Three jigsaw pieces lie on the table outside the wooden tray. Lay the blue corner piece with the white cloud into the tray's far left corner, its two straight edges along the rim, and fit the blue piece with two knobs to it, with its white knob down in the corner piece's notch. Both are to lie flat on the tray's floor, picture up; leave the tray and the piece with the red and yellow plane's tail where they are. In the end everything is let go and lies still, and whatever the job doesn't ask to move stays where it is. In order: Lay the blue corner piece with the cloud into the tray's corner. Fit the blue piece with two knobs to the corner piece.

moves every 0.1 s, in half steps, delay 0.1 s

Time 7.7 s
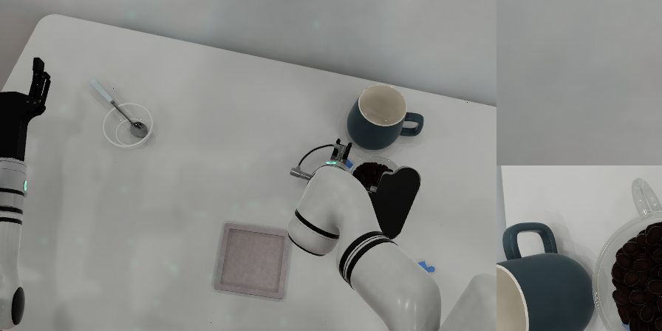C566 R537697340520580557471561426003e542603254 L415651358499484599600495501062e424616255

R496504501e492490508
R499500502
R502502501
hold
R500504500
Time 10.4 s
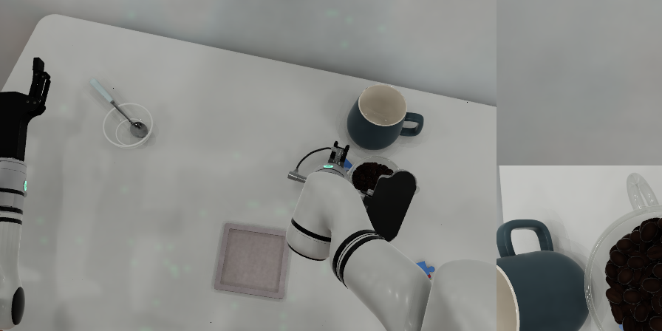C566 R536699340520579558472561426001e540601256 L415651358499484599600495501062e424616255

R484506486498496501505
R483504484501494502506
R482504480499490502506
R484504480498486501506
R488502480500486500506
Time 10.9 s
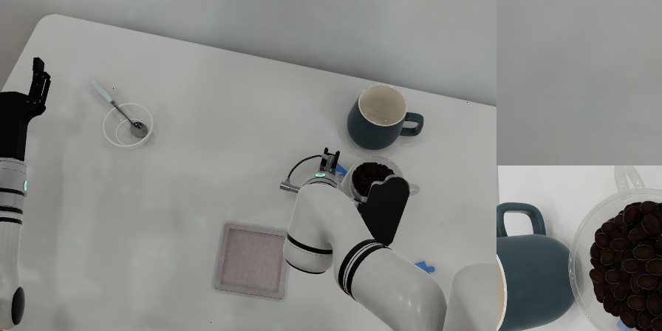C566 R532699337516579559477561424000e545602255 L415651358499484599600495501062e424616255

R486506481500488500506e530496502
R488508480498488501505e524494504
R483506478497488503505
R483506476499488502505
R485504475498486501506
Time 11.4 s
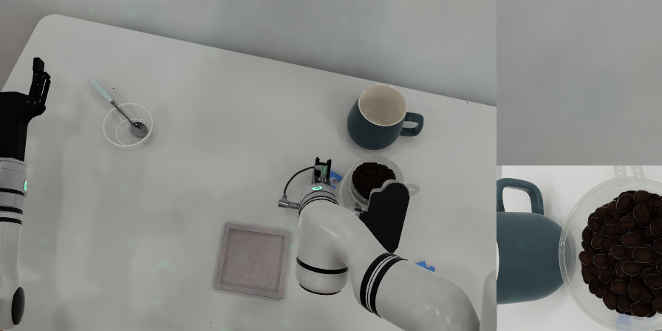C566 R528699333509579561487562422000e552602255 L415651358499484599600495501062e424616255

R485502475498486501506
R487502477499486502506
R490502478500486500506
R492504479500486500506
R493506481500486500505
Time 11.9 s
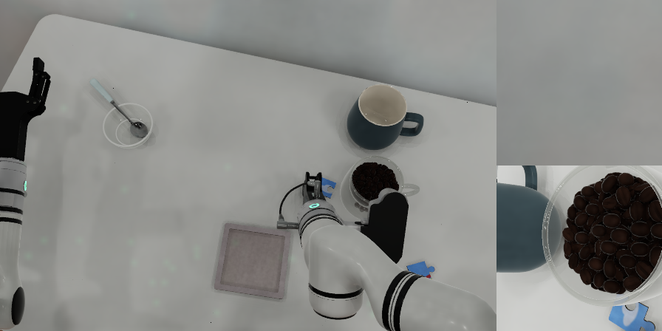C566 R524699328500579561497561421001e558602253 L415651358499484599600495501062e424616255

R492506479500486500505e521514480
R491506474498486501505e522516475
R490506472499488502505
R493504473498488501505
R495504474498488501505
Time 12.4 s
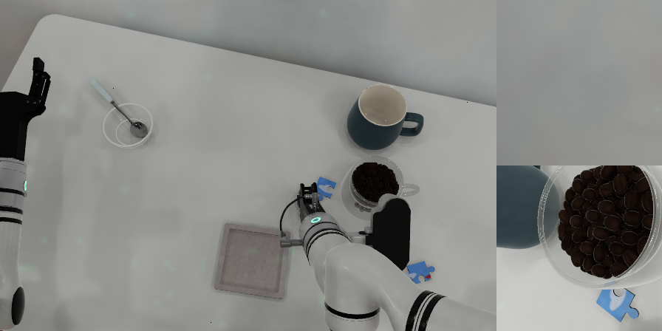C566 R521699322492579561509561421001e564604249 L415651358499484599600495501062e424616255

R496502478498490501505
R499504480500492500505e517512479
R499504482500492500505e514514475
R499506482498494501505
R498504486498496501505
